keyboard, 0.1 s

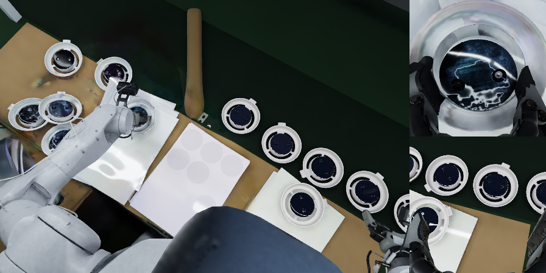R 498 824 33, 24 59 77, 95 1 -31, 121. L -253 1016 403, 5 91 41, 99 0 -12, 88. Camera 1064, 0 95 31, 100 0 0

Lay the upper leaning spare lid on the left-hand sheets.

L> f2 w1 x38
